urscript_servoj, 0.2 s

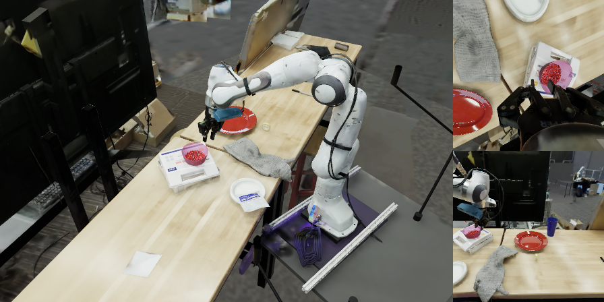R joints 9 -2 15 -125 17 127 13, 484 267 160, -1 24 -97, -2 97 24, 40. Camera -609 1066 1231, 59 -49 -65, -64 -77 0
servoj([0.1619, -0.0415, 0.2592, -2.1790, 0.2972, 2.2186, 0.2257])
rq_move(139)

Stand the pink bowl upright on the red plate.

servoj([0.1659, -0.0286, 0.2633, -2.1651, 0.3090, 2.2333, 0.2348])
rq_move(140)
